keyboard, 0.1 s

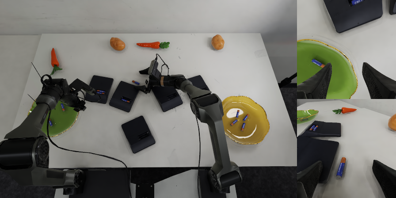R -48 835 485, -91 34 23, 25 2 97, 94. L -335 765 311, -7 99 10, 84 11 -53, 54. Camera 857, 0 91 41, 100 0 0

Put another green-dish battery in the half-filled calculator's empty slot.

L> a24 f3 s13 q9 l1
